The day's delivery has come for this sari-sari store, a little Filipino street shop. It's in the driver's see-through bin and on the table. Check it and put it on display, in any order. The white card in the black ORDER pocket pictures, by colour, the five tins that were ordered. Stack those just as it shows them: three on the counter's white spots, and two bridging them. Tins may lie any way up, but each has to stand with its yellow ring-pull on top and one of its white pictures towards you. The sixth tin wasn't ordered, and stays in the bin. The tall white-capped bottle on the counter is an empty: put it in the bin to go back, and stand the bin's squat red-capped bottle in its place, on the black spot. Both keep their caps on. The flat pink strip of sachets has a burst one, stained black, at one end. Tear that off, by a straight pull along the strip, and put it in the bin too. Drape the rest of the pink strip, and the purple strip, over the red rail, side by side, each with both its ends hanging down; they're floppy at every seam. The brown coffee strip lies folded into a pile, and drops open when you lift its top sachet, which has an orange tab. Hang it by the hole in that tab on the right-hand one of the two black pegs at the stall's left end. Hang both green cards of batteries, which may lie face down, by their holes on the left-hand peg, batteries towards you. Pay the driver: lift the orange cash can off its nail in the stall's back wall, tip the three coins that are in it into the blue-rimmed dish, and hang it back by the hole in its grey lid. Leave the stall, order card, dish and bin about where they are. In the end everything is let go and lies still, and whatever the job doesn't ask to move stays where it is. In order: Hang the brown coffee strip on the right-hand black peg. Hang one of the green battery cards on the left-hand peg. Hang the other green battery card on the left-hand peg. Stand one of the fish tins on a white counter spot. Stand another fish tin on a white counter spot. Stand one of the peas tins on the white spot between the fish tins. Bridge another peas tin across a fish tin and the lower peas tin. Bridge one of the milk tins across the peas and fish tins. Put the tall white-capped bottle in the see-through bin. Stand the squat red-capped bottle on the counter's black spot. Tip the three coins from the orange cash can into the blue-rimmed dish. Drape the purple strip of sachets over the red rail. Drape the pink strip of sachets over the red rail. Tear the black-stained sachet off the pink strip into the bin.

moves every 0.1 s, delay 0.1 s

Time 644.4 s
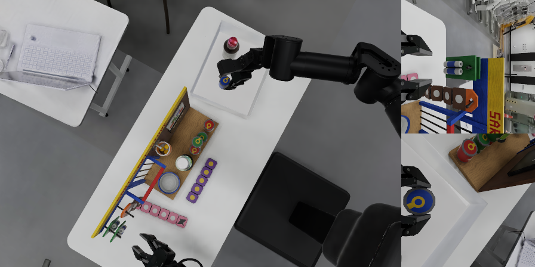C583 R519756325454587482465501594044e621684310 L449729186422545544549499587040e551701100

R478475449500494501490
R477483445500494501490
R476487442500493501490
R478496445500494501490e480513485
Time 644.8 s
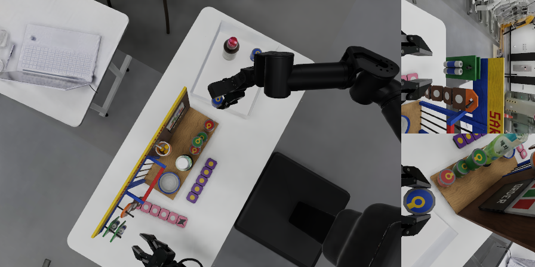C583 R511749304455587479457500590044e616685308 L449729186422545544549499587040e551701100

R479502445499494501490e479516481
R484511452498495500490
R487515463499496500490
R493514478
